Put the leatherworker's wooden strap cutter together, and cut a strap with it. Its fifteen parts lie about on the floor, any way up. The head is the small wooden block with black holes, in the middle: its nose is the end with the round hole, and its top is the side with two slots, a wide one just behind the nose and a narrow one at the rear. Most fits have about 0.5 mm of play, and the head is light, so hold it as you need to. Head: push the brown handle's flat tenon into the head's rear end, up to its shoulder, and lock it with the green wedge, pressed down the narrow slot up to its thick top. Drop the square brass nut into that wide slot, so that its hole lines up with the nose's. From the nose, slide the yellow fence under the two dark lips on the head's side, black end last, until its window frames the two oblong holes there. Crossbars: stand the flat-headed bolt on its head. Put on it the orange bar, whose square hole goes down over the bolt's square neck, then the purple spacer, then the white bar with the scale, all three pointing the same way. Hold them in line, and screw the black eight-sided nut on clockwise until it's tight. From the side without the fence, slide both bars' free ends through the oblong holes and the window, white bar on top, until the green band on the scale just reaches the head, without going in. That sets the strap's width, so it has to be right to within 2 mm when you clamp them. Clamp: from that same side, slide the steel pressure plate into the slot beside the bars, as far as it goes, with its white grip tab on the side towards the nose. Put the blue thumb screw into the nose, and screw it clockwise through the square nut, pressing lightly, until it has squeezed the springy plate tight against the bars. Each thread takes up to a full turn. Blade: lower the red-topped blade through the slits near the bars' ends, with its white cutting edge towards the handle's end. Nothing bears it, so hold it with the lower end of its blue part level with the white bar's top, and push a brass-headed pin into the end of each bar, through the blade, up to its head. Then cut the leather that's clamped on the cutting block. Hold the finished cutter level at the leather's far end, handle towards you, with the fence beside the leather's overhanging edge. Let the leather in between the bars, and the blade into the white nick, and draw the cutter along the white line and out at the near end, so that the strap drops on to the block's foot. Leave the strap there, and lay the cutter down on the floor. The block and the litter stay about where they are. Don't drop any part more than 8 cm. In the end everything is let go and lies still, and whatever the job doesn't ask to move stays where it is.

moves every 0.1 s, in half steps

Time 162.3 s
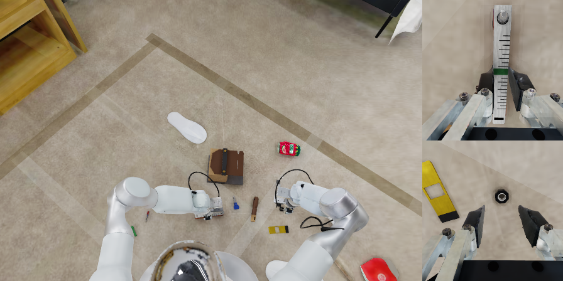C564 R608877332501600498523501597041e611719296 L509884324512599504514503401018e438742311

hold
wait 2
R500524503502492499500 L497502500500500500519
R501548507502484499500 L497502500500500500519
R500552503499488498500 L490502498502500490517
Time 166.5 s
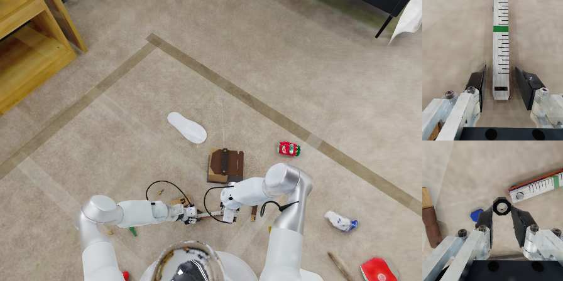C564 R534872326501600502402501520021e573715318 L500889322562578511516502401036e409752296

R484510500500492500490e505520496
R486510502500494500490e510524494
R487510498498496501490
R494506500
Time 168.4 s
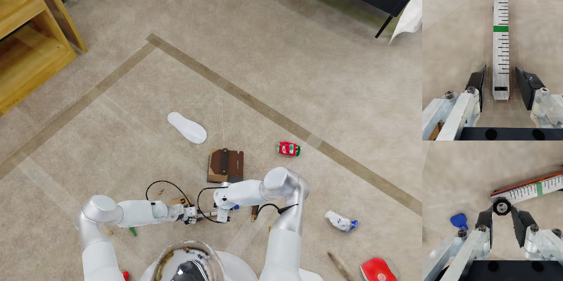C564 R527876327500600501401500515021e573723317 L500889322562578511516502401036e409752296

hold
hold
hold
R500504500
R500506500
R500504500
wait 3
R500506500
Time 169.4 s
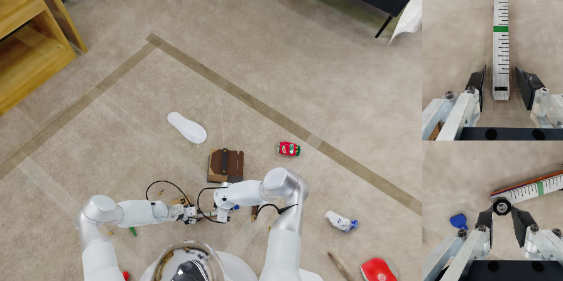C564 R527877327500600501401500516021e573724317 L500889322562578511516502401036e409752296

R500510500
R502512499
R502512499
R502518499e513526491
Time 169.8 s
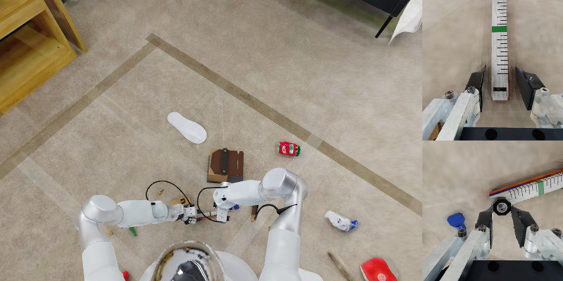C564 R526877329500600503401500515021e572725317 L500889322562578511516502401036e409752296

R503524495e517532489
R506524482
R509522471
R511522464493498498490
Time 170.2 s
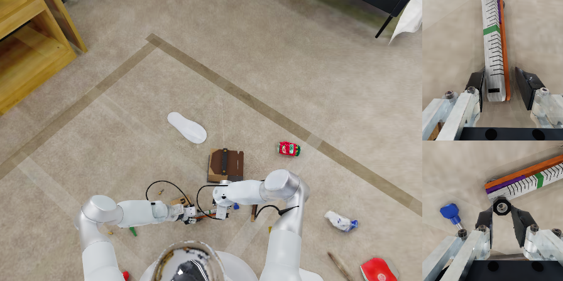C564 R525878332499600505401499516021e574727316 L500889322562578511516502401036e409752296

R512522461493498498490
R512520458493498498490
R513520457492498496490
R514520454492500496490
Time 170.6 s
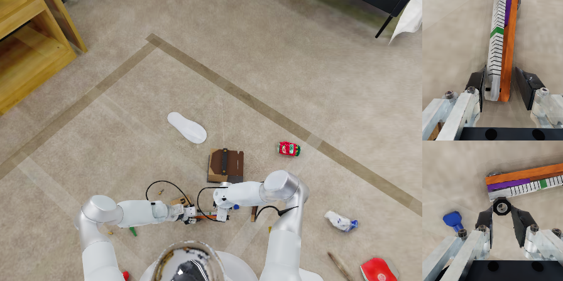C564 R526880328500600502401500515021e574728316 L500889322562578511516502401036e409752296

R506508479
hold
hold
hold
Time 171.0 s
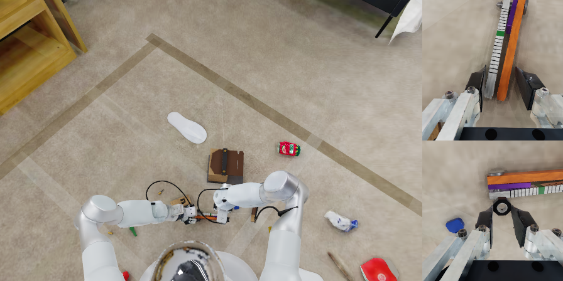C564 R527881327501600502401500515021e574729316 L500889322562578511516502401036e409752296

R511478501 L500474500
R524456501 L500446500
R551464504 L507448502496494501489
R571482503 L514468498490488503489
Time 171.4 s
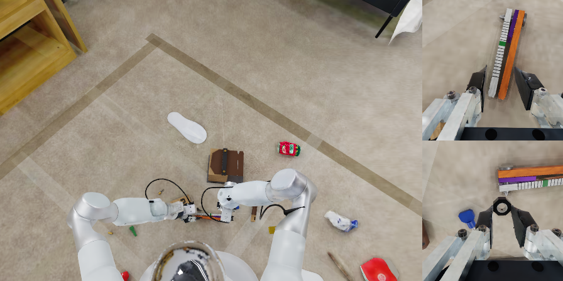C564 R531875327500600502401500515021e579723315 L499882323560579512519501402034e405747297

R575492499 L517478496488486505491
R574492500e556486479 L518484503488484505500
R574492500e559488476 L518492506485482504500
R571492500 L518496503485482507500
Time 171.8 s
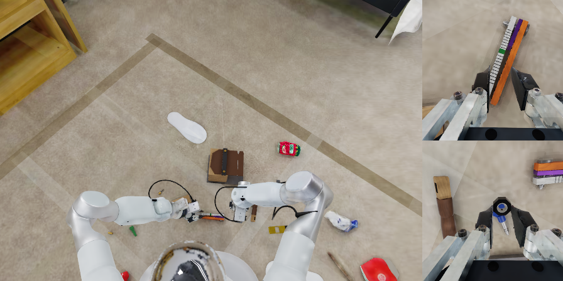C564 R547873328501600502401500515021e590719311 L502880323554583511533491406025e405746298

R569492501 L521498503485482507500e505512496
R574492500 L524496501485482504500e506516495
R574492500 L521498503485482504500
R571492500 L523500502482478507500
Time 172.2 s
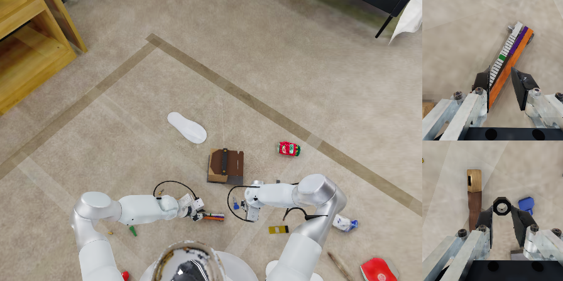C564 R559871328501600502401500515021e597716308 L505879322549587508544483412025e406747298

R571492500 L526498506479474510500
R547496500e532494478 L528498505479472510500
R521500500e518502487 L528498508479472510500
L525500505478472511500
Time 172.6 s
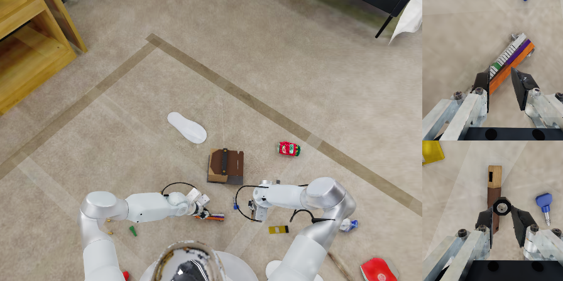C564 R568870328501600502401500516021e602714305 L510879322540592502565473429025e412750299

L526500509479472510500
L526500509479472510500
L523502509478472511500
L526500509479472510500
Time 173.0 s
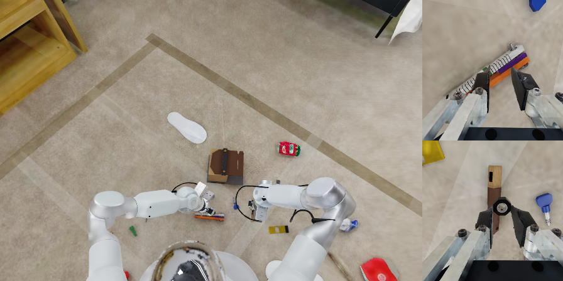C564 R568871328501600502401500516021e602715305 L515878323533594494580469449025e418754300

L525500511479472510500e547502518
L522500507478472511500e551496520
L517500514482474513500
L510502512489484509500
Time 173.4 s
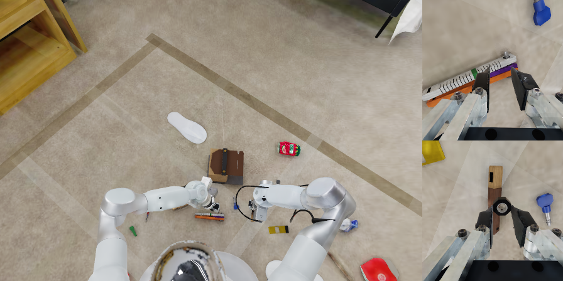C564 R568871328501600502401500516021e603715304 L520877323528595486590469470025e427754303

L511502507490486506500
L511504504487482506500
L515502505487482506500e536494511
L510502505491490505500e529486515
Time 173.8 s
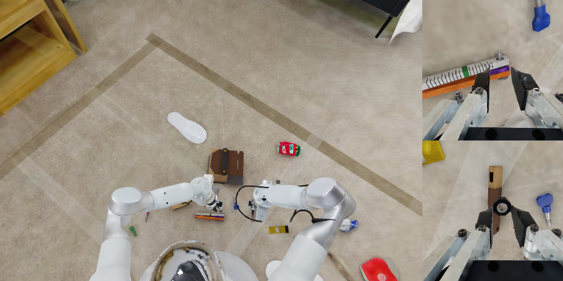C564 R568871328501600502401500516021e603715304 L523877323527594480594470483025e432755304

L503502510494490508500
L504504507489484509500
L510502505493488504500
L505502503
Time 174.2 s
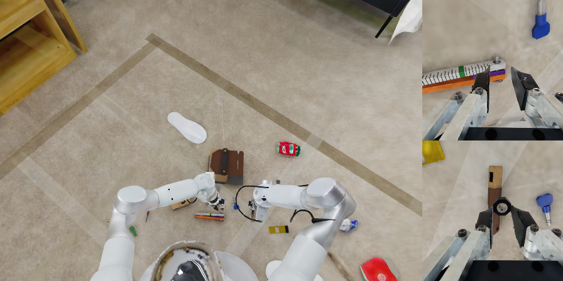C564 R568871328501600502401500516021e603715304 L524876324525594477596473492025e437755304

hold
hold
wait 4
L506520498500498500492
L509534495500498500492
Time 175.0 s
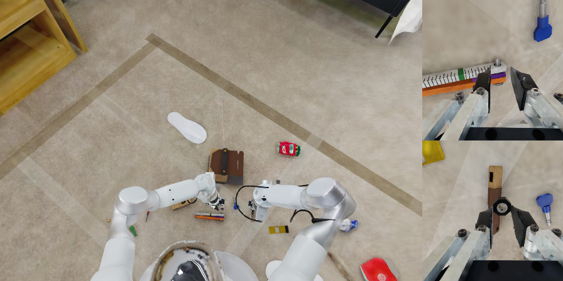C564 R568871328501600502401500516021e603715304 L525879324525594477596473493021e438756304

L505530493498500501494
L500524497
L503522500
L502518496
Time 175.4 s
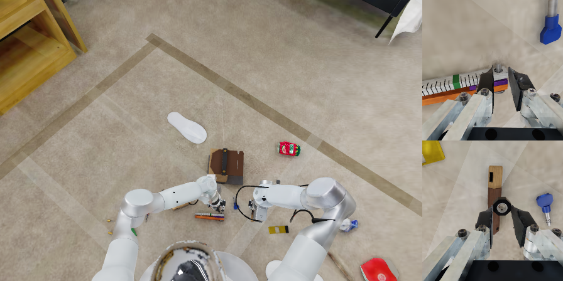C564 R568871328501600502401500516021e603715304 L526884323525594477596473493018e442758303

L502514496
L500514497
L503516495
L502510496
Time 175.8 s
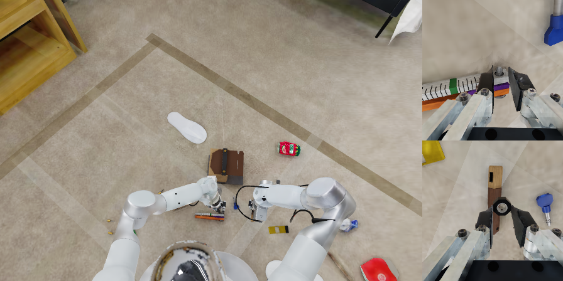C564 R568871328501600502401500516021e603715304 L527886323524594477596473493018e444760302

L499504493
L498502491
L495502488
L495502488
